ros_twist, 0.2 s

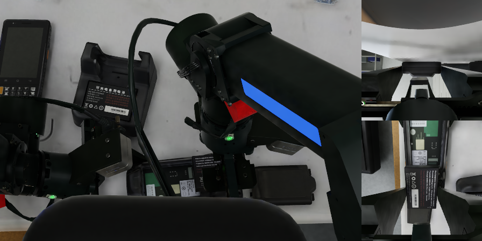R 380 -36 61, -2 -1 -100, 99 11 -2, 46. L 375 62 15, 11 -89 -45, 99 12 1, 68. Camera -9 4 849, 50 1 -87, 2 -100 0

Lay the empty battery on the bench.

right_twist: {linear: {x: 0.009, y: -0.147, z: -0.002}, angular: {x: 0.00, y: 0.00, z: 0.00}}
right_gripper: {position: 0.001}
left_twist: {linear: {x: 0.000, y: 0.000, z: 0.000}, angular: {x: 0.00, y: 0.00, z: 0.00}}
left_gripper: {position: 0.027}
